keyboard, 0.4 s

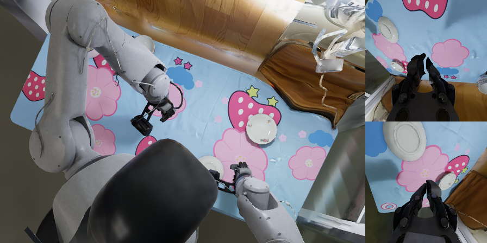R 188 1358 47, -7 92 38, 8 -38 92, 0. L -55 1339 233, 16 95 -28, -70 31 65, 0. Camera 1470, 0 99 15, 100 0 0

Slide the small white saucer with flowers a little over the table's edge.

R> a41 f17 w20 k4 q7 l2 L> a26 r12 w39 k2 l1
